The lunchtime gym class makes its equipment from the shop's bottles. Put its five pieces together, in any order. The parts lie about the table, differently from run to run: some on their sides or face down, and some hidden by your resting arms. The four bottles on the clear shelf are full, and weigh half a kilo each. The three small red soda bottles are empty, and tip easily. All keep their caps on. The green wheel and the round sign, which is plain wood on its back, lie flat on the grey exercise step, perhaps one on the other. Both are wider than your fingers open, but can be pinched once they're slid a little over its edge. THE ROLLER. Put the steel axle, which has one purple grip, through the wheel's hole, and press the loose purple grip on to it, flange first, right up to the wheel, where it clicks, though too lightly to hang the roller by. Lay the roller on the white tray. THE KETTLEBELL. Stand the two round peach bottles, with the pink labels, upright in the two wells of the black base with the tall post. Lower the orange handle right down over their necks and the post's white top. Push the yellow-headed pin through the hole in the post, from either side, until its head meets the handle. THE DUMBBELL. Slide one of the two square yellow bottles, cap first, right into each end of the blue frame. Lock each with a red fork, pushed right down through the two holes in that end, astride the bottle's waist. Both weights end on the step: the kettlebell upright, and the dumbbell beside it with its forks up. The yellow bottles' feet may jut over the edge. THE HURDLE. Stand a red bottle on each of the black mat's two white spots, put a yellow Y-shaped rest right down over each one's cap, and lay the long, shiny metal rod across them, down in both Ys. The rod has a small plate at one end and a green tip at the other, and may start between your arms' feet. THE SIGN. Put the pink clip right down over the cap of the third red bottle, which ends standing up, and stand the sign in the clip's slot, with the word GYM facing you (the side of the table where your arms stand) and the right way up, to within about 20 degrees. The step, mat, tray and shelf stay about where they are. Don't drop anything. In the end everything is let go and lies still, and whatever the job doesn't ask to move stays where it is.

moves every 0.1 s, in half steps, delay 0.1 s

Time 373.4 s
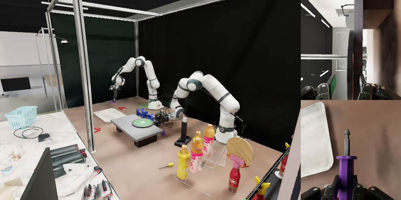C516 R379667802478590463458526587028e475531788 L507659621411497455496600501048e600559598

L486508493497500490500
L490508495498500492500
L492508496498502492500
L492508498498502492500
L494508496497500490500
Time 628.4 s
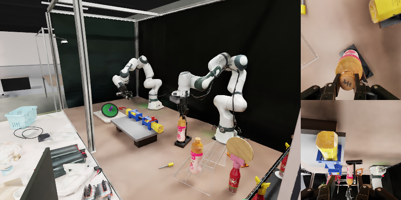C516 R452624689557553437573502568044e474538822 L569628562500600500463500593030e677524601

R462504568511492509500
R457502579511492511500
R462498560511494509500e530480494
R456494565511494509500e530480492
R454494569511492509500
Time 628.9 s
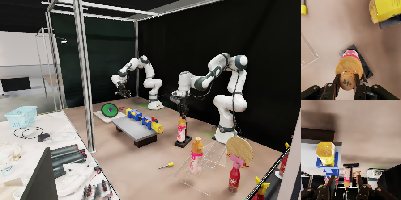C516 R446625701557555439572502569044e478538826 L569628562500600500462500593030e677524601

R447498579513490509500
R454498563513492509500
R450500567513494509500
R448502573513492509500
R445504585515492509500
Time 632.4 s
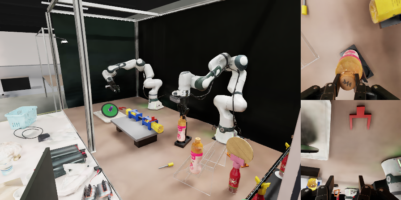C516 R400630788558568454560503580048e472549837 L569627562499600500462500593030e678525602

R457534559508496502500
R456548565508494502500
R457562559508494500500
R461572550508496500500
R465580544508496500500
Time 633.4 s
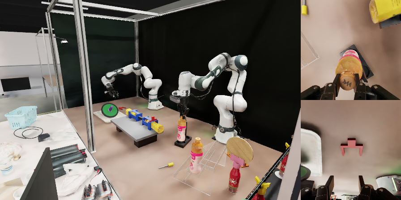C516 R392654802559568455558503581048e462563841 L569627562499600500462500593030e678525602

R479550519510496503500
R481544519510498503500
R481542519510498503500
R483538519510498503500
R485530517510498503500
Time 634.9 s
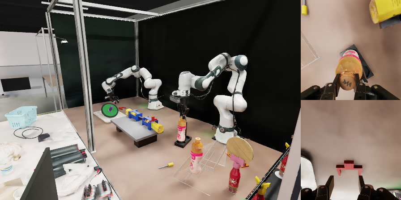C516 R392672803559568456557503582048e458571842 L569627562499600500462500593030e678525602

R495494512510498503500
R497494512510498501500
R497494512510498501500
R497494512510498501500
R497494512510498501500
R497494512510498501500
R497494512510498501500
R497494512510498501500
R497494510508498502500
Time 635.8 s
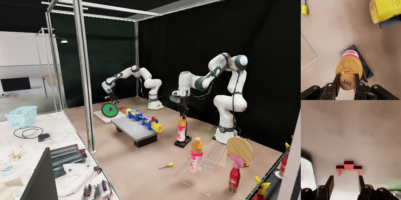C516 R392672803558570458557502582048e458570841 L569627562499600500462500593030e678525602

R498496506
hold
hold
R502504500
R502504500
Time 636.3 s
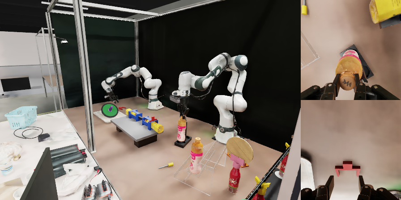C516 R391671804558571460556500583048e458569840 L569627562499600500462500593030e678525602

R502504500
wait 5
L502508502
L504518504
L504520504
L504522504
L504520502
L504518502
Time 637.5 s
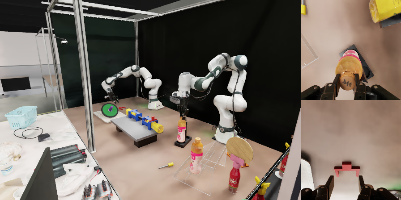C516 R392672804558571461556500583048e458569840 L569629562499600499463500593030e677524601

L504520502
L504524502
L504526502
L504528502
L504526502
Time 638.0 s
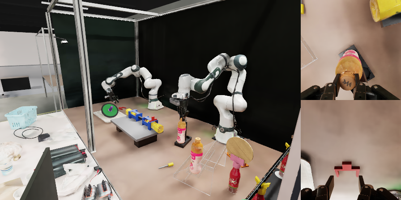C516 R392672804558571461556500583048e458569840 L569633562499600499463500593030e676524600

L504520502
L504518502
L504518502
L504518502
L504518502
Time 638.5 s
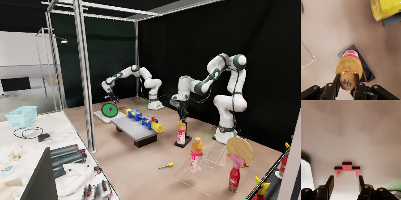C516 R392672804558571460556500583048e458569840 L569636562500600500463500593030e674524599

L504514502
L504508502
L504506502
L504504502
L504504502
L504504502
L504504502
L504504500
L506504500
L506504500
L506504500
L506504500
L506504500
R511514491 L506504500
R525530480 L506504500
R536544472 L506504500
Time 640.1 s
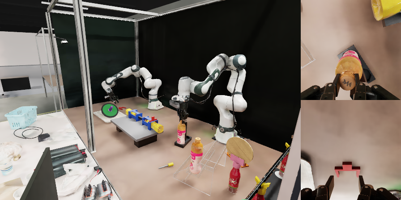C516 R392673804558571460556500583048e458569841 L569637562499600500463500593030e674523599

R544550469 L506504500
R539538478 L506504500
R533530484 L506504502
R529524488 L506504502
R522516493 L506504502
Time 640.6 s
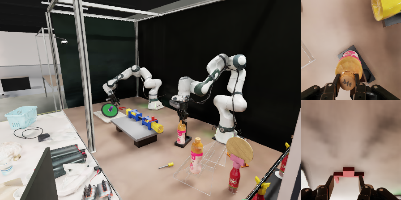C516 R397680799558570460556501583048e459570842 L569637562499600500462500593030e674523599

R522516493 L506504502
R522516495 L506504502
R522516495 L506504502
R522516495 L506504502
R520516497 L506504502
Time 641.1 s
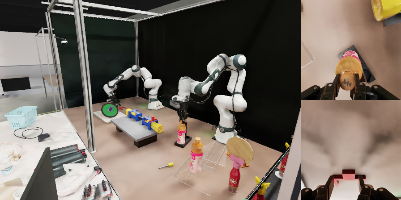C516 R399683797558571460556501583048e459570843 L569637562499600500462500593030e674523599

R518514497 L504504502
R516512499 L504504502
R516510499 L504504502
R514510501 L504504502
R512508503 L504504502
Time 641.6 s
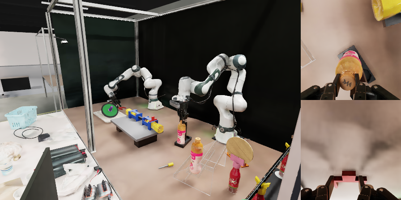C516 R401684796558571460556501583048e460570843 L569637562499600500462500593030e674524599

R510506503 L504504502
R510506503 L504504502
R510506503 L504504502
R508506504 L504504502
R508504506 L504504502
R506504506 L504504502
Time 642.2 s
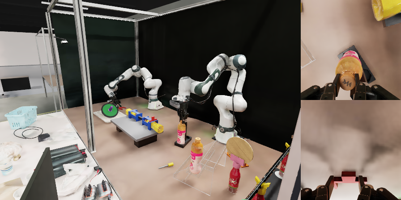C516 R402685796558571459556501583048e460570844 L569637562499600500462500592030e674524599

R506504506 L504504502
R506502506 L504504502
R506502506 L504504502
R506502506 L504504502
R506502506 L504504502
R506502506 L504504502
R506502504 L504504502
R506502504 L504504502
R504500504 L504504502
R504498504 L504504502
R502498504 L504504502
R502498504 L504504502
R502498504 L504504502
R502498504 L504504502
R502498504 L504504502
R502498504 L504504502
R502498504 L504504502
R502496504 L504504502
R502496504 L504504502
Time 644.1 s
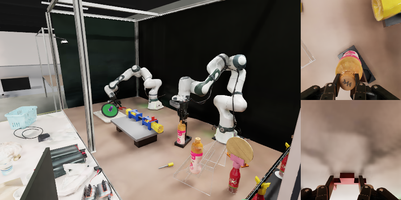C516 R402686796558571460557501582048e460570844 L569637562499600500462500592030e674524599

L504504502
L504504502
L504504502
L504504502
L504504502
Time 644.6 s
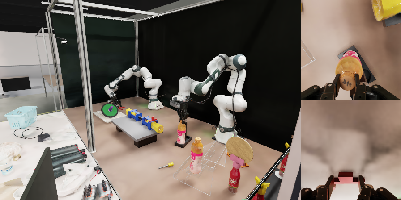C516 R403685797558571460556500583048e460569843 L569637562499600500462500592030e674524599

L504504502
L504504502
L504504502
L504504502
L504504502
L504504502
L504504502
L504504502
R498500498498500500460 L504504502
R498500498498500500460 L504504502
R498492498498500500460 L504504502
R498486498498500500471 L504504502
R498474498498500500475 L504504502
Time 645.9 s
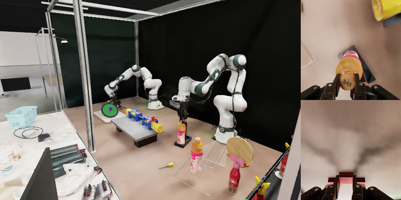C516 R403685797558571460556500583026e460568843 L569637562499600500462500592030e674524599

R500462496498500500475 L504504502
R502440494498500498475 L504504502
R506422494 L504504502
R508406494 L504504502
R508400496 L504504502
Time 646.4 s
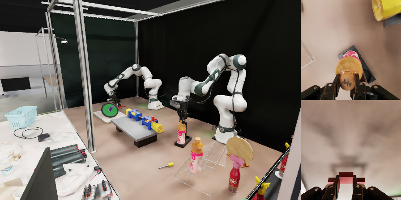C516 R401679797558572461556499583025e461565842 L569637562499600500462500592030e674524599

R510424497 L504504502
R510452497e518472495 L504504502
R512476495e510486497 L504504502
R510488493494502496490 L504504502
R508492496494502496490 L504504502
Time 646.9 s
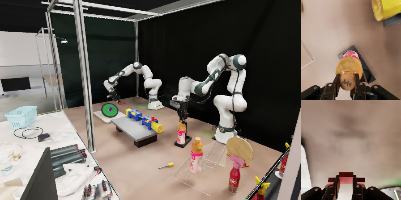C516 R402669797558572462556499583025e464559840 L569637562499600500462500592030e674524599

R506494498494502498490 L504504502
R504492498494502498490 L504504502
R502492498494502498490 L504504502
R502490498494502498490 L504504502
R502490496494502498490 L504504502
R502490496494502498490 L504504502
R502490496494502498490 L504504502
R502490496494502498490 L504504502
R502490498494502498490 L504504502
R502492500 L504504502
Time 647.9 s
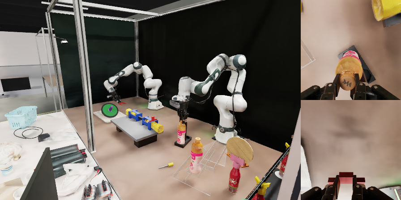C516 R402669796558572462556499583025e464558840 L569637562499600500462500592030e674524599

R502494502 L504504502
R502494500 L504504502
R502494498 L504504502
R502494498 L504504502
R500496500 L504504502
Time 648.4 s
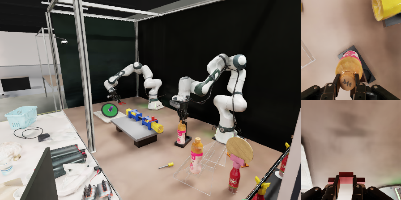C516 R403668796558571460557500582025e465558840 L569637562499600500462500592030e674524599

L504504502
L504504502
L504504502
L504504502
L504504502
L504504502
R498498498 L504504502
R496498498 L504504502
L504504502
L504504502
L504504502
R500470496498498502490 L504502500
R501440490496496504490 L502500500
R503414488494494506490 L500500500
R504430496498494506490
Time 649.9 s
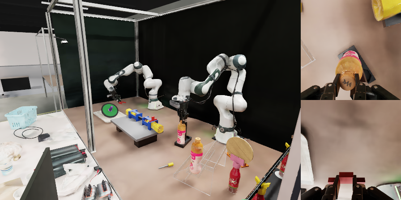C516 R403663795558570459556503583025e466557840 L569637562499600500462500592030e674524599

R508428496498492506490 L500498500500500498522
R513428491496490508490 L500498500500500498522
R515420485494488508490e534442466 L500498500500500498522
R515440491496492506490e528452470 L498498500500502498517
R518438493498490508490 L494488500500502500505
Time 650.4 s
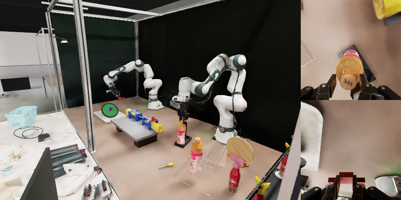C516 R403648792558570458551509586025e471550838 L570638562499600500462500592050e674524599

R519434491496490508490 L490478499
R519422487495488510490 L490474499
R515440491496492508490 L490472499
R516438493497490510490 L490462499
R515434491495488510490 L490452499
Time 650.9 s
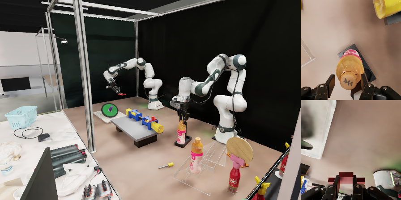C516 R404633789557571459545516588025e476543833 L570638562499600499462500592052e674524600

R515424487493486510490 L492444500
R512442493496490508490e528460462 L496448500
R511422489493486512490e535454452 L498426500
R509398485489480519490 L498404500
R509370481485474523490 L496384470
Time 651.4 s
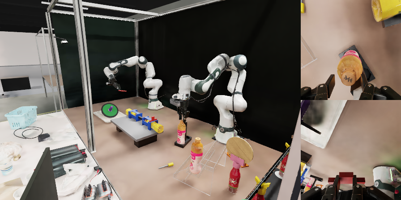C516 R407620785557571458536525590025e480538829 L570633562499600499461501592052e676524601

R509352481484472527490 L492372442502504496500
R507366484486474527490 L495390414502508494500
R505386484485476525490 L496412396499510490500
R505402486485476523490e529470454 L497434390501512488500
R505414482485476521490e526476458 L493452388501514486500
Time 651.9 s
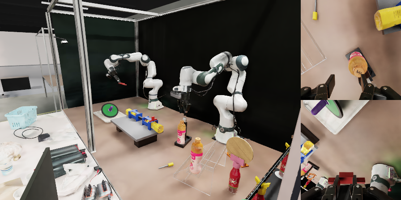C516 R410596778555573459514540591025e488531822 L569616553498600499460500592052e678525602

R505420478485478521490 L489462386503514484500
R506422474487478521490 L485468387505514482500
R508428469487478523490 L483472383507516480500
R510434465485478523490 L483472379507516480500
R510440463485478523490 L482474377507516480500
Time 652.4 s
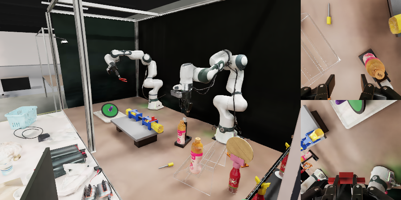C516 R414582770553574460494551586025e492528818 L569611537502600499464502593052e671522595

R512448459485478521490 L484474375507518480500
R513454455485478521490 L486474375507518478500
R513458453483478521490 L488474374507518478500
R515464449481478521490 L488474372507518478500
R515470447477478521490 L490474368507518478500
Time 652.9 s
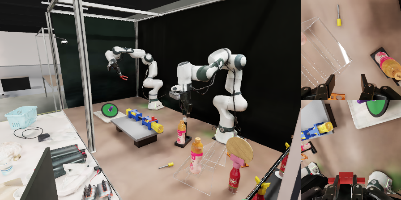C516 R418573759551577463474555579025e495526816 L567607520511599500471503596052e661521582

R515476445475480522490 L492476368507516478500
R515480445475480522490 L492476366507516478500
R517482445475478522490 L494478364509514479500
R517484447475478522490 L494480364507514480500
R515486447475478522490 L496480362507514480500
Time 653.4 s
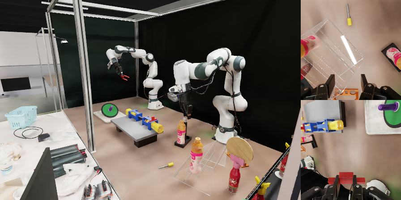C516 R423571747549579463455559567025e497526818 L565603502519598501478503598052e651522568

R515488445475478522490 L496482362507512480500
R515490445477478521490 L498482362507512482500
R518490435475474524490e489522549 L498486370505510484500
R522488427474470526490e483524549 L503492378505508486500
R515488443477476523490 L506496401503506486500
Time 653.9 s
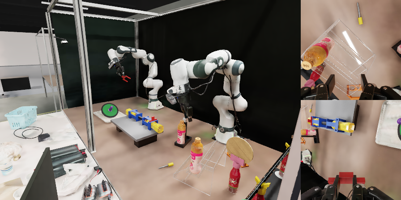C516 R429571734547580462439560551025e498527820 L563599485525597503484502599052e642528554

R517488443478474525490 L508496407503506486500
R516488441478472525490 L510494407503506486500
R509486451479478523490 L513496415501506488500
R511486443479476525490 L514500401501506488500
R512486435480474527490 L517504387503506486500
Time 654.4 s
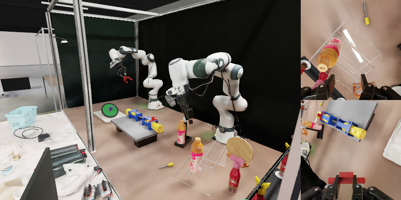C516 R435571721546581462425558532025e496528822 L562598475527596503486500599052e637533545

R509486445481476523490 L518506393503506486500
R512486439479476525490e469518520 L516518403503504488500
R512486433479474525490e465518516 L517528415501504488500
R508484439479476523490 L522530429499504488500
R512482433479476523490 L523520445499504488500
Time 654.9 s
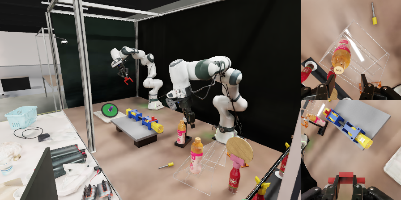C516 R441572707543582463414550512026e493528820 L562599463529596505488499599052e632539537

R512482429477474523490 L523510455499504488500
R510482431479476523490 L524504460497504488500
R512482427479476523490 L526504462497504488500
R509484421481476523490 L526506462499502488500
R509484417481476525490 L526506462499502488500
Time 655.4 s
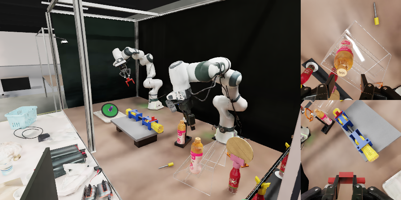C516 R448571694541583462409541492026e489528817 L562601462529596505488499599052e631541536

R505490412483476525490e470500464 L526506462499502488500
R502494408483478525490e471498454 L526508462499502488500
R500494404485478523490 L526508464499504488500
R488488429487486519490 L516508467500502492500
R486490429489488521490 L512504471498502492500
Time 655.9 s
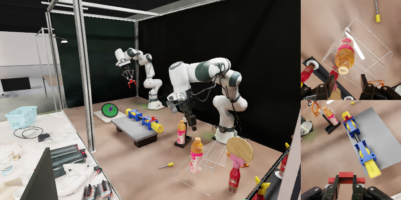C516 R456573678540583462409531472026e486528811 L563601460531595505488499599052e630542535

R485490423487486521490 L512500473498502494500
R491494410485484521490 L512498473498502494500
R487490425489490517490 L512498473498502494500
R489500423489490517490 L514498473498502494500
R491508422489490515490e499494444 L514498473498502494500
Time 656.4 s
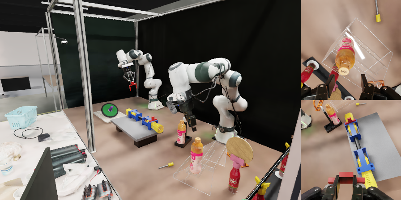C516 R461577667537585463411522461026e485527802 L563602460531595505488499599052e630542535

R495518414487488517490e500496438 L514498473498502494500
R490508430489492513490 L514498473498502494500
R488520441489492513490 L514498473498502494500
R485534447487492513490 L511500479
R485550447487490513490 L503500486
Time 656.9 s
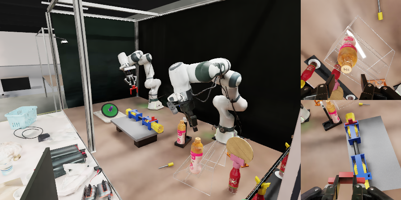C516 R464585657535586463413515452026e485526794 L565601458533594504489500599052e630543534

R485540457489492509490 L500502492
R486550463491492509490
R486554463489492511490
R486568463489492511490
R486552469491496509490
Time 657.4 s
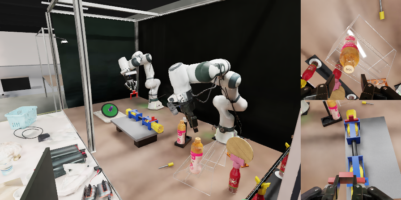C516 R465597652534586463417509444026e484526789 L565601457533594504489500599052e629544534

R486556471491494511490e487506479
R484554471491494511490e483508479
R484550471491494511490
R486550475493496508490
R487542477492498506490
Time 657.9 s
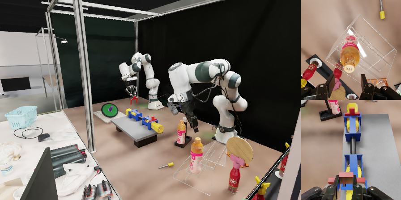C516 R465610649533586462420505440026e482527786 L565601457533594503489500599052e629544533

R485530481492498506490
R485524483492500504490
R485520483494500504490
R487514483494500504490
R489512481494500502490
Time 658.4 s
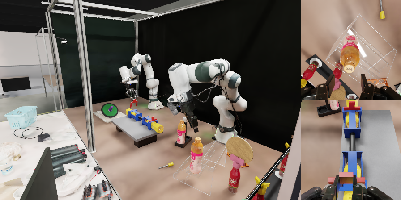C516 R465617649532587462421503439026e481528784 L565601457533594503489500599052e629544533

R489510481494500502490
R489512483494500502490
R489508483492500502490
R489508483492500502490
R489510483492500502490
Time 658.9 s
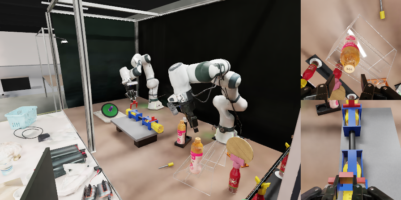C516 R465620649532587462420503440026e481528783 L565601457533594503489500599052e629544533

R489506483494500502490
R491502481494500502490
R491498481494498502490
R491494481494498502490
R489494481494500502490
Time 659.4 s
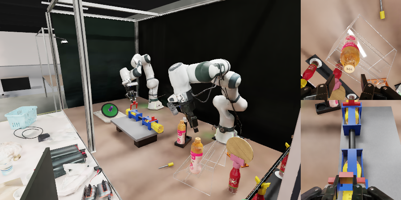C516 R465622649532587462420503440026e480528783 L565601457533594503489500599052e629544533

R489494481494500500490
R489494481494500500490
R489492481494500500490
R489492481492500502490
R489492481492500502490
R489492481494500502490
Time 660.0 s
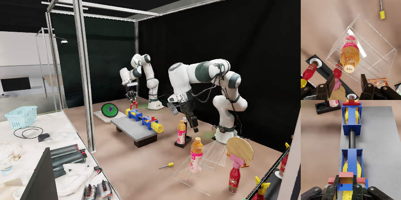C516 R465622649532587462420503440026e480528783 L565601457533594503489500599052e629544533

R491492483494500502490
R491492483494500502490
R489492483492500500490
R487492485492498500490
R487492485492498500490
R487492485492500500490
R485492485494500500490
R485492485494500502490
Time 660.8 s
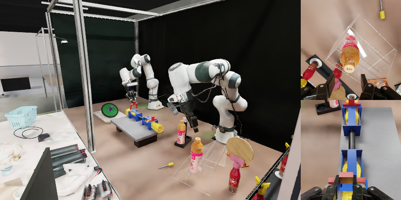C516 R465622649532587462421503439026e480529783 L565601457533594503489500599052e629544533

R485492485494500502490
R487492485494500502490
R487492485494500502490
R487492485494500502490
R487492485494500502490
R487492485494500502490
R489492487
R493492488
R497494490
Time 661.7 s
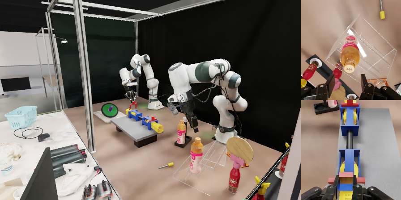C516 R463622648531586460421500439026e478529783 L565601457534594503489500599052e629544533

R498494492
R498494492
R498494492
R498494492
R498494492
R498494492
R498494494
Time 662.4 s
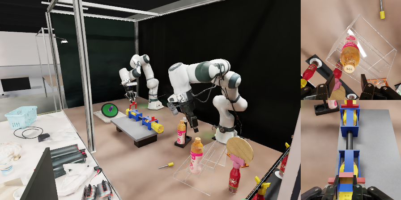C516 R463622648532586459421500439026e477530784 L565601457534594503489500599052e629544533

R500494496
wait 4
R500502500
hold
R500506500
R500506500
R500508500
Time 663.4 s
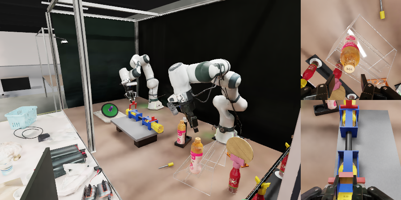C516 R463621647531586459421500439026e477530783 L565601457534594503489500599052e629544533

R500508500
R500508500
R500510500
R500510500
R502512500
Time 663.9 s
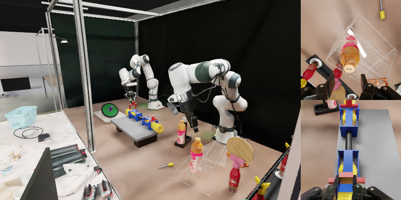C516 R463622647532586459421500439025e477530783 L565601457534594503489500599052e629544533

R502512500
R502512500
R504512498
R506512498
R506510496
